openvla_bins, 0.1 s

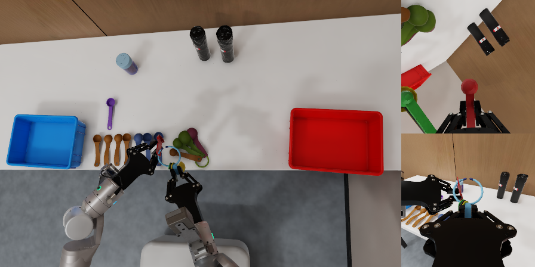R -60 94 676, -34 -82 45, 91 -41 -8, 11. L -116 33 719, 67 -68 30, -59 -73 -35, 12. Camera 861, -17 -18 -97

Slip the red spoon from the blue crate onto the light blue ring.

128 128 128 128 128 128 0 128 128 128 128 128 128 94
